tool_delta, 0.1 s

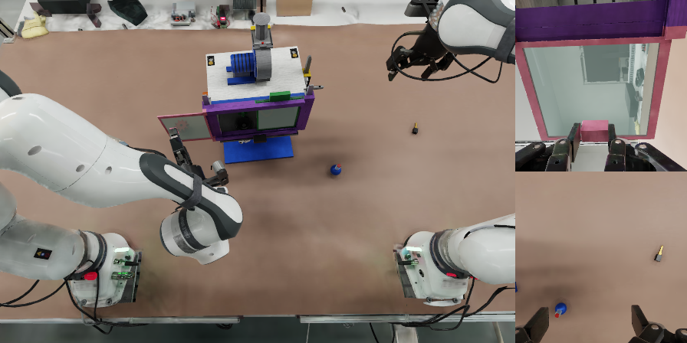R 410 604 497, 0 100 0, 100 0 1, 86. L -236 663 352, -40 -2 92, -2 100 1, 30. Camera 935, -1 94 35, 100 1 0

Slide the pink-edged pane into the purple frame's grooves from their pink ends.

R500500500500500500501 L507499497499500495470
